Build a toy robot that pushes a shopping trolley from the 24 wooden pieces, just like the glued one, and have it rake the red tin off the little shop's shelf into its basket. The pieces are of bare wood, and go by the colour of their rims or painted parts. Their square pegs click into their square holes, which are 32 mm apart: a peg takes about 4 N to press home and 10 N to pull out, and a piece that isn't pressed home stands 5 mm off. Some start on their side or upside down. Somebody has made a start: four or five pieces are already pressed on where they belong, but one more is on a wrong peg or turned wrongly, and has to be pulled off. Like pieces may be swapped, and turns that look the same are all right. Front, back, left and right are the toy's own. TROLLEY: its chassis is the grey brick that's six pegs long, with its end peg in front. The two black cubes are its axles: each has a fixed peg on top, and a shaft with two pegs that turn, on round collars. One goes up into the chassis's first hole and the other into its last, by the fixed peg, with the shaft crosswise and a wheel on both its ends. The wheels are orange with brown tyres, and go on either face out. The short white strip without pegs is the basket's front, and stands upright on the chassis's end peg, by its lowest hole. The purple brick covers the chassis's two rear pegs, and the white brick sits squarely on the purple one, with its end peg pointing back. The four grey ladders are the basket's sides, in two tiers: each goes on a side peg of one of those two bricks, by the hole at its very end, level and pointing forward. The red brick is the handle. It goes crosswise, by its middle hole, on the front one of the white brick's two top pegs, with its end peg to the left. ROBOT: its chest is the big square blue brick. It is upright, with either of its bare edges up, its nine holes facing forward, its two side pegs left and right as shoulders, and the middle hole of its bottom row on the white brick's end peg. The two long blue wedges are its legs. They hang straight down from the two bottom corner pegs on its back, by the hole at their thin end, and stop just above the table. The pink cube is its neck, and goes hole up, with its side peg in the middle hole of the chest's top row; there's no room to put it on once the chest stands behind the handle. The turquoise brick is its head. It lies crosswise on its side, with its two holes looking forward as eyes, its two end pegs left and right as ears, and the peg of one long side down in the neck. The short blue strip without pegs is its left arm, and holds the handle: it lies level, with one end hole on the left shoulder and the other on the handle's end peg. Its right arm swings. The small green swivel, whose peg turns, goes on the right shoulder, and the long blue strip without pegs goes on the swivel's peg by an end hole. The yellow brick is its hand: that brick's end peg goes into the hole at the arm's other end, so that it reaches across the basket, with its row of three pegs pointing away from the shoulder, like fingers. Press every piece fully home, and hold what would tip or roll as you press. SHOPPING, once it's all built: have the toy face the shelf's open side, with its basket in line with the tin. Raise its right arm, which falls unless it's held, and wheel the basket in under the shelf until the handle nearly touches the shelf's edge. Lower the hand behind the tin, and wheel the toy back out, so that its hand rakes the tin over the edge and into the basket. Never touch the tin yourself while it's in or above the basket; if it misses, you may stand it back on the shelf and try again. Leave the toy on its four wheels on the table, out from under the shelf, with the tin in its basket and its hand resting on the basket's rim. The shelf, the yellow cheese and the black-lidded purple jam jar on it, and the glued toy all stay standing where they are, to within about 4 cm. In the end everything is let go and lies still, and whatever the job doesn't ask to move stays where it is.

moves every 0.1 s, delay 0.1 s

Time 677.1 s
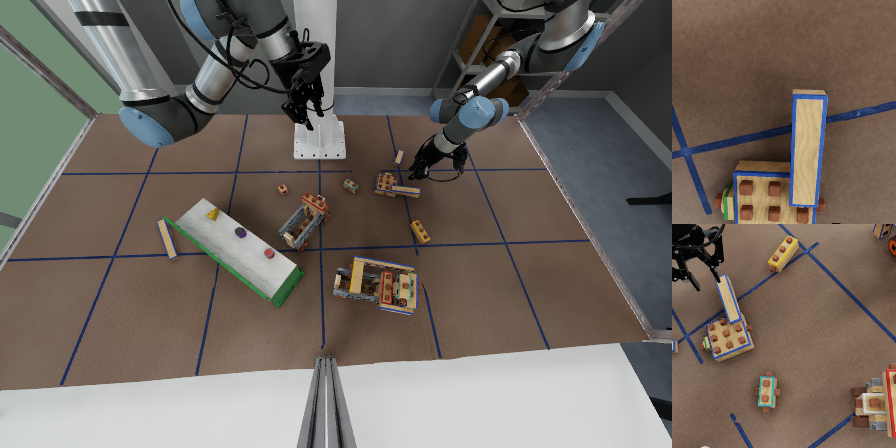C565 R492606380536593495448516416054 L586660383486598511482509402042

L518456517506493474500
L519461519505494471500
L519464521504496470500
L519469522503498469500
L519472522502500468500
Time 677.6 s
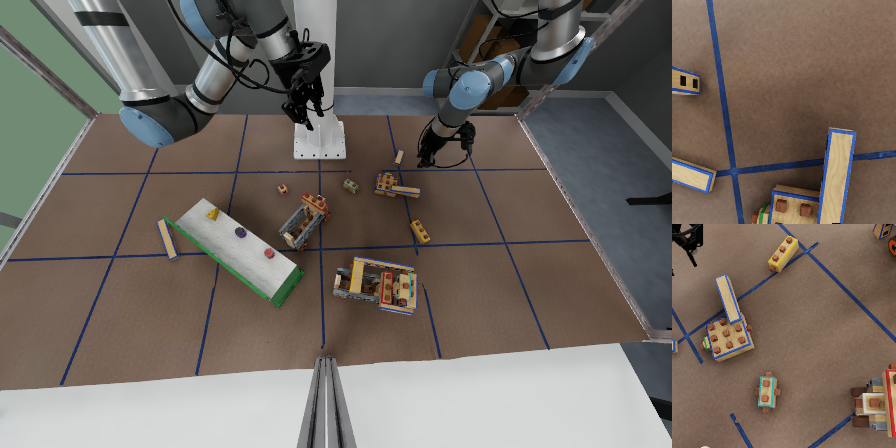C565 R492606380536593495448516416054 L591649388511598516491517402042

L519477521500502469500
L518480520499503470500
L515485517498504475500
L514487517497506476500
L513489517496508476500
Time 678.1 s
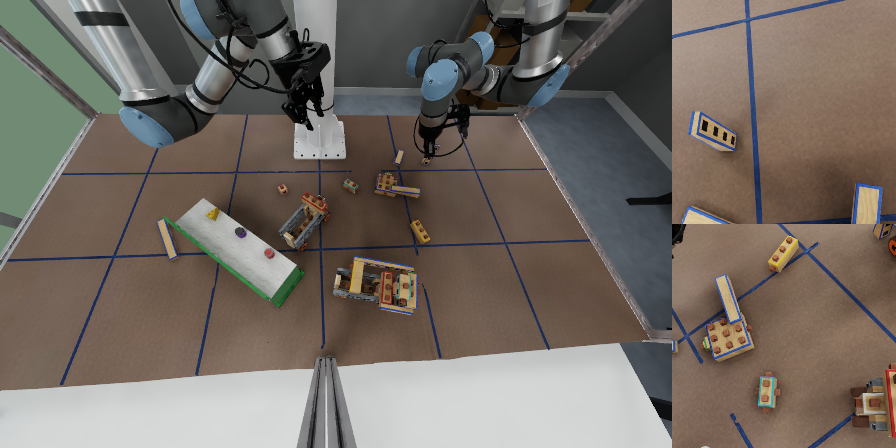C565 R492606380536593495448516416054 L596644394540590515495519402042

L511492514496507480500
L511493515495509480500
L512495515495511479500
L510496513495510483500
L511497514495512482500
